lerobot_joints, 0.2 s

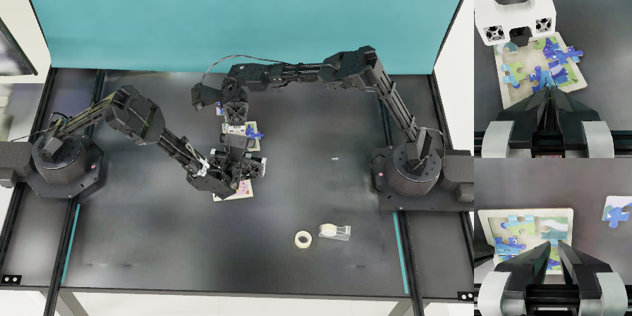R joints -20 37 -12 0 64 -26, 169 9 27, 1 2 -100, 99 12 1, 7. L joints -13 46 4 -107 -72 42, 86 -17 16, 89 -18 -42, -19 -98 3, 0. Camera -773 -23 1254, 56 1 -83, 3 -100 0
{"right_j1.pos": -20.2, "right_j2.pos": 37.0, "right_j3.pos": -12.3, "right_j4.pos": 0.3, "right_j5.pos": 64.1, "right_j6.pos": -26.3, "right_grip.pos": 11, "left_j1.pos": -12.7, "left_j2.pos": 45.8, "left_j3.pos": 3.7, "left_j4.pos": -107.2, "left_j5.pos": -71.6, "left_j6.pos": 41.6, "left_grip.pos": 0}

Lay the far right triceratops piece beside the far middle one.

{"right_j1.pos": -20.1, "right_j2.pos": 37.2, "right_j3.pos": -12.7, "right_j4.pos": 0.1, "right_j5.pos": 64.5, "right_j6.pos": -26.3, "right_grip.pos": 0, "left_j1.pos": -12.8, "left_j2.pos": 46.3, "left_j3.pos": 4.4, "left_j4.pos": -108.6, "left_j5.pos": -70.8, "left_j6.pos": 41.8, "left_grip.pos": 0}
